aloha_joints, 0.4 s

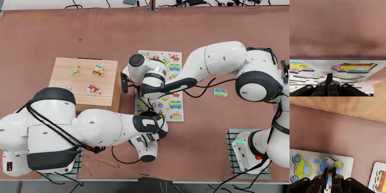R joints 38 47 29 -91 -26 131 -20, 315 87 38, -3 2 -100, 99 10 -3, 12. L joints -86 31 1 -128 79 128 25, 202 32 20, 78 -2 -62, 2 100 -1, 0. Camera -52 39 1041, 31 2 -95, 0 -100 -2
[-1.506, 0.548, 0.025, -2.227, 1.386, 2.238, 0.445, 0.00, 0.662, 0.828, 0.503, -1.593, -0.455, 2.289, -0.349, 0.14]

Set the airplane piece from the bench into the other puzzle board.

[-1.493, 0.613, 0.023, -2.190, 1.387, 2.274, 0.442, 0.00, 0.678, 0.821, 0.484, -1.582, -0.476, 2.278, -0.331, 0.00]
